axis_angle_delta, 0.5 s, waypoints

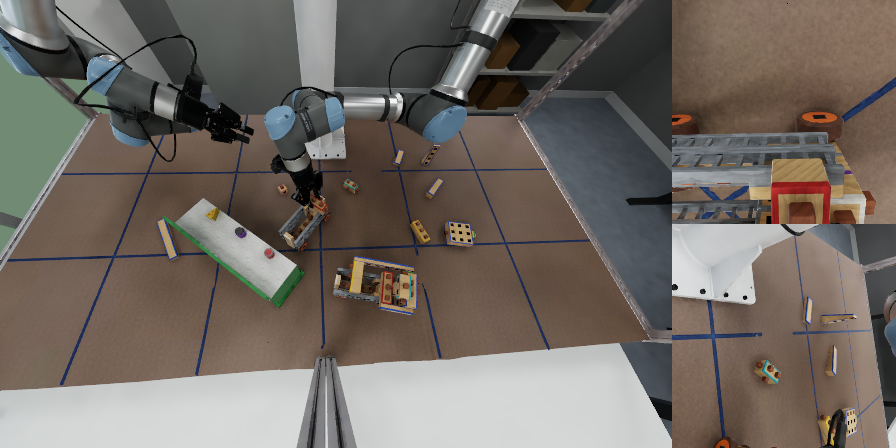R 326 -220 334, -3 83 -56, 11 56 82, 42. L 467 -26 164, 16 22 -96, -78 62 1, 41. Camera 857 1 809, -41 7 -91, 6 100 5

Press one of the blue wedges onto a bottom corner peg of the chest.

right position: 0.0 0.0 0.0; rotation: -0.39 0.58 -0.72 0.2; gripper: 4.2
left position: 0.0 -0.2 1.0; rotation: -0.05 0.21 0.98 0.9; gripper: 4.2
